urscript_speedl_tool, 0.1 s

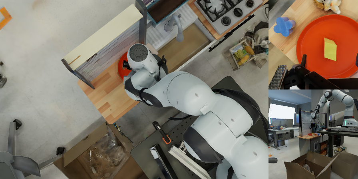R 19 1306 202, 1 100 -2, -100 2 7, 89. Camera 1400, 0 100 8, 100 0 0

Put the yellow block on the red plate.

speedl(in_tool([0.000, 0.000, 0.000, 0.00, 0.00, 0.00]), a=5)
rq_move(0)
